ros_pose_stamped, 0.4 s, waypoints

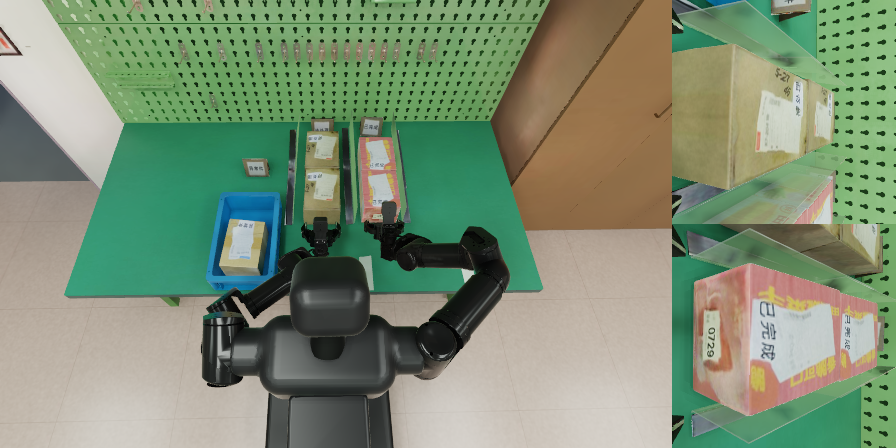R 556 -207 106, 79 -1 -62, -2 -100 0, 107. L 553 26 106, 93 1 -37, 1 -100 0, 107. Camera -170 -5 1337, 50 -2 -86, -1 -100 1
right_pose: {position: {x: 0.5561, y: -0.2068, z: 0.1064}, orientation: {x: 0.899, y: -0.008, z: 0.439, w: 0.004}}
right_gripper: {position: 0.1070}
left_pose: {position: {x: 0.5528, y: 0.0262, z: 0.1059}, orientation: {x: -0.828, y: -0.004, z: -0.560, w: 0.002}}
left_gripper: {position: 0.1067}

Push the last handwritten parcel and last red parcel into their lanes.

finished: true
